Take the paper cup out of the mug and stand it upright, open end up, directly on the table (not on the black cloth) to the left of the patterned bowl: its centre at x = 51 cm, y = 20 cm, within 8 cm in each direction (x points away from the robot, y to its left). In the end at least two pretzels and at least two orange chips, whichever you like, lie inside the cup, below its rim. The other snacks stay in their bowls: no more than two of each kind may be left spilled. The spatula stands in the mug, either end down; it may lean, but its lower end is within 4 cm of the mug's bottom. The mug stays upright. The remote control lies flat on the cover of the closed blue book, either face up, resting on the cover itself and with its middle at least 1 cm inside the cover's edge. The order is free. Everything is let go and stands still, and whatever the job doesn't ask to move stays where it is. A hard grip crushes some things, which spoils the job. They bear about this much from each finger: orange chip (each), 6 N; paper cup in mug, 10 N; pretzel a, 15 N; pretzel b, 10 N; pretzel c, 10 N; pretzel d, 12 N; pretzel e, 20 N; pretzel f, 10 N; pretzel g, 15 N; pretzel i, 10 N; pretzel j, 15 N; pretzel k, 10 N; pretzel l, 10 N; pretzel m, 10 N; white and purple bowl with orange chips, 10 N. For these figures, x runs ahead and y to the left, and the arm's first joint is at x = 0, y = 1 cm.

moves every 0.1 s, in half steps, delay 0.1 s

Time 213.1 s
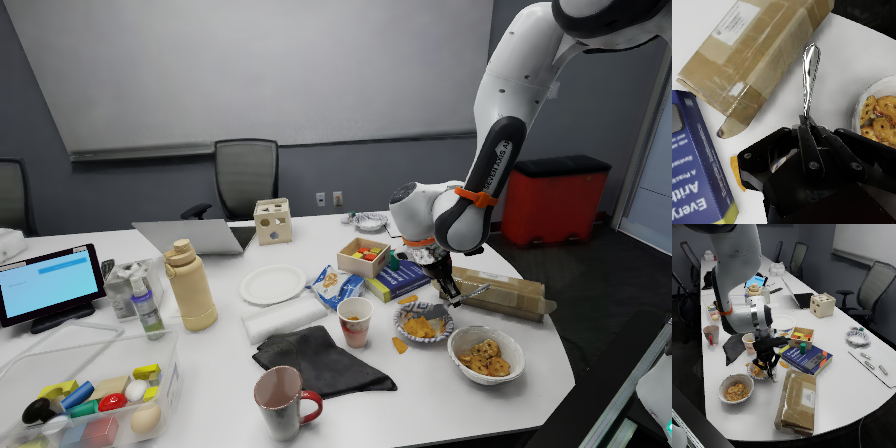C524 R567640422542591502508499400007e596483383

R486514497486500500493
R488514496487500499493
R491512497487500499493
R492512496487500499493
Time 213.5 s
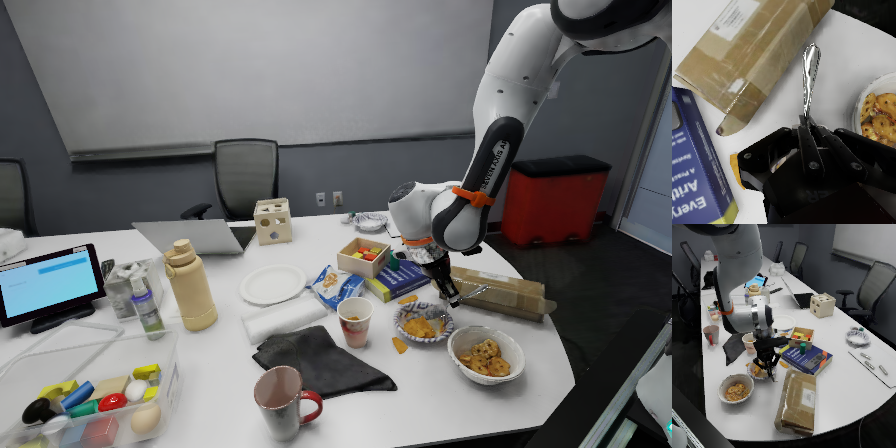C524 R567641422541591501508498400007e596484384

R493510497489500498493
R493510497489500498493
R493510497490500500493
R492510496490500500493
R492510496490500500493
R492510496490500500493
R493510497490500500493
R493510497490500500493
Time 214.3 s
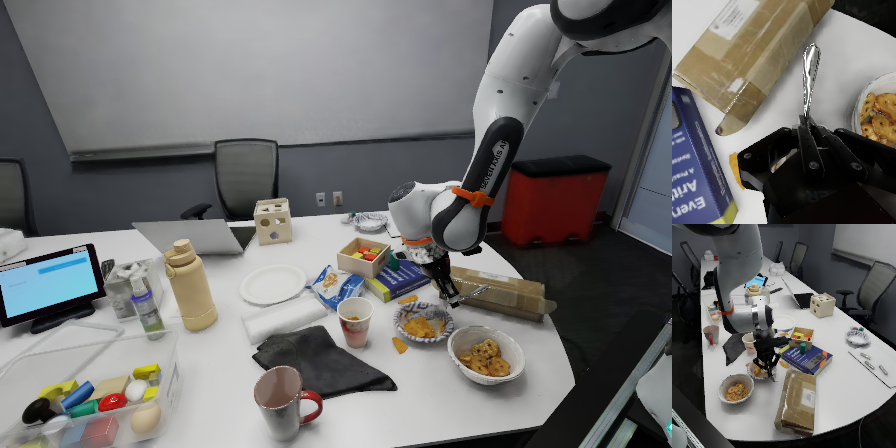C524 R566641422541591501508497400007e596484384

R494510499492502498493
R494508499492502498493
R494508499492500498493
R494508499492500498493
